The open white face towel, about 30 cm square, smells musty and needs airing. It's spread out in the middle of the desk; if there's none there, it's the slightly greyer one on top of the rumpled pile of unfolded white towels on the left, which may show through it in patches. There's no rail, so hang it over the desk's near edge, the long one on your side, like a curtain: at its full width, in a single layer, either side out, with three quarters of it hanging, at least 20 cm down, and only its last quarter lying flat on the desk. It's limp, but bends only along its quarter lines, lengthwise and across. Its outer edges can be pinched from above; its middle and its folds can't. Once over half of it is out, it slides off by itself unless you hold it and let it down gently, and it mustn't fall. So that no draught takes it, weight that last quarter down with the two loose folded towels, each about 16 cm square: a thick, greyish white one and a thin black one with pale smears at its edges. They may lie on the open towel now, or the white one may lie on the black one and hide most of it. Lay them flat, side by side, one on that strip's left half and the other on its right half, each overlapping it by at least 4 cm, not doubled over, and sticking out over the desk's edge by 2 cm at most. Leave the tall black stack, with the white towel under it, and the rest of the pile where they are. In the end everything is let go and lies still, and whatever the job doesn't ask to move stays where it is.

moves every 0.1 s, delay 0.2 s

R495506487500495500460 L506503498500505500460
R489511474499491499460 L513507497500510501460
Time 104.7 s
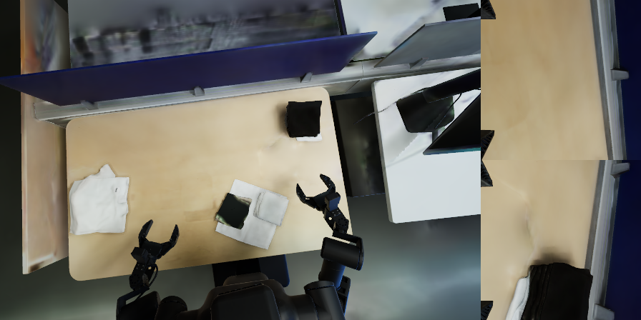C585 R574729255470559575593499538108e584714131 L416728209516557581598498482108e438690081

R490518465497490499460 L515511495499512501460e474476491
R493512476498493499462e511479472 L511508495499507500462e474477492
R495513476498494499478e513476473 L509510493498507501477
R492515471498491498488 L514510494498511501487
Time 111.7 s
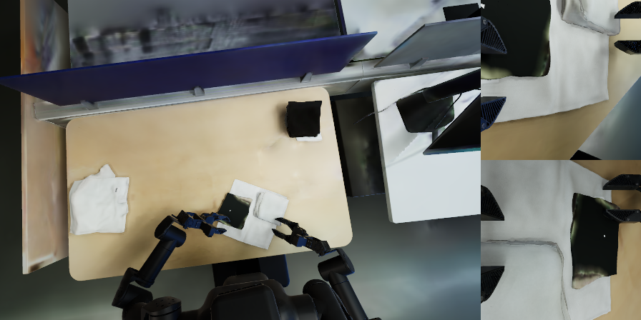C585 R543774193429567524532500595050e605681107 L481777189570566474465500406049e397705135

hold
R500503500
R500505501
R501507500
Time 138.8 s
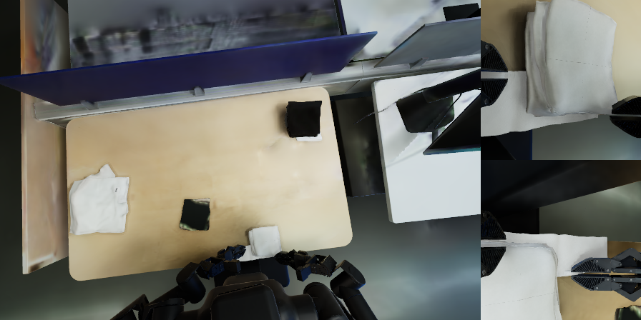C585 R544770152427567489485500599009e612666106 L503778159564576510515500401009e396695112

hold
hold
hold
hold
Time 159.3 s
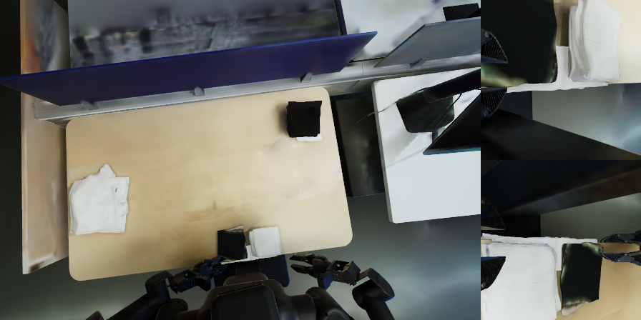C585 R559751154427567489485500599030e614648105 L479773144574566509512501401029e379666116

L482482487498504500500
L481470492
L482463496
L491476497
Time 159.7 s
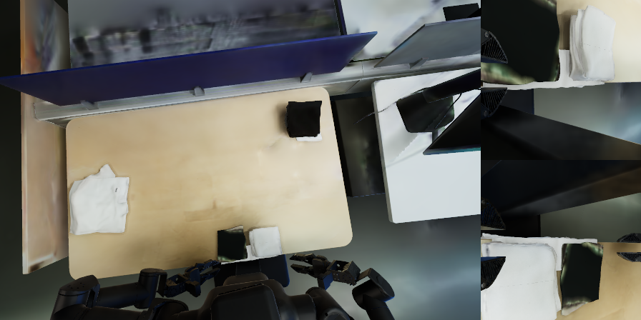C585 R559751154427567489485500599030e614648105 L469763142574566509511501401029e373654154

L496494499
hold
hold
hold
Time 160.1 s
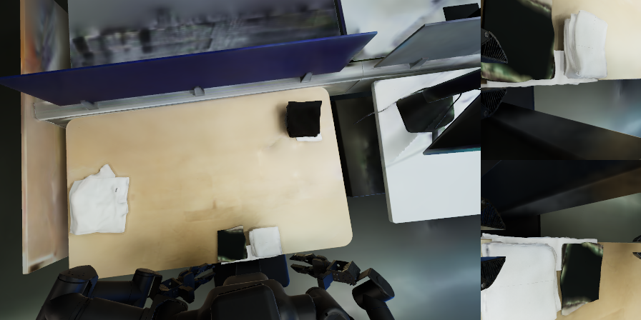C585 R559751154427567489485500599030e614648105 L465755141574566508510500401029e375646166

hold
hold
hold
hold
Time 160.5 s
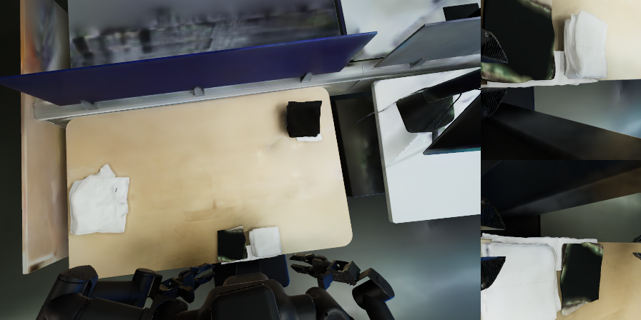C585 R559751154427567489485500599030e614648105 L465755142574567508510501401029e375646166

hold
hold
hold
hold
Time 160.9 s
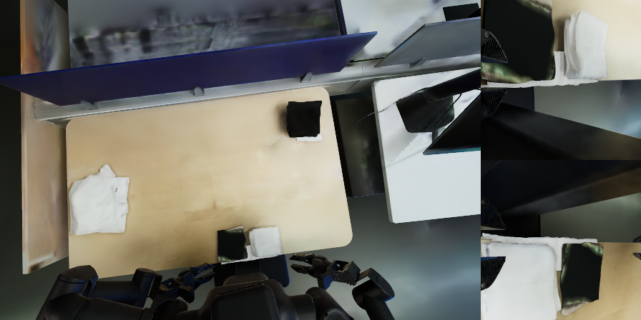C585 R559751154427567489485500599030e614648105 L465755142574567508510501401029e375646166

hold
hold
hold
hold
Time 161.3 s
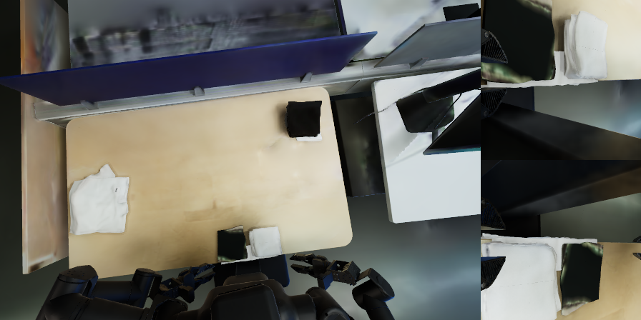C585 R559751154427567489485500599030e614648105 L465755142574567508510501401029e375646166

done
